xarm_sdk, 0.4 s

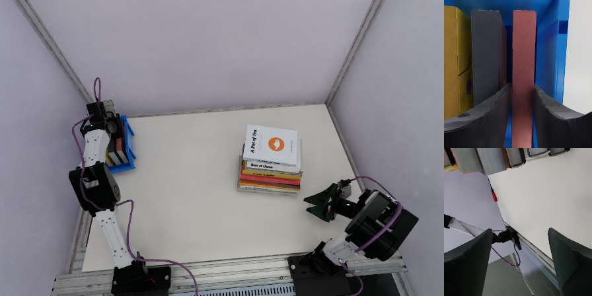R 197 -311 92, 60 69 -41, -29 -30 -91, 61. L 578 441 103, 67 13 -73, 18 -98 -1, 21. Camera -101 14 976, 54 -2 -84, -7 -100 -2
right.set_servo_cartesian([196.9, -311.4, 91.6, -114.3, 1.2, -41.4])
right.set_gripper_position(595)
left.set_servo_cartesian([578.2, 440.6, 103.2, -179.1, -43.4, 9.6])
left.set_gripper_position(200)

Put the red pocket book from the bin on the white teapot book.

right.set_servo_cartesian([196.9, -311.5, 91.5, -114.3, 1.2, -41.4])
right.set_gripper_position(585)
left.set_servo_cartesian([578.0, 439.5, 114.3, -179.7, -43.9, 9.9])
left.set_gripper_position(0)
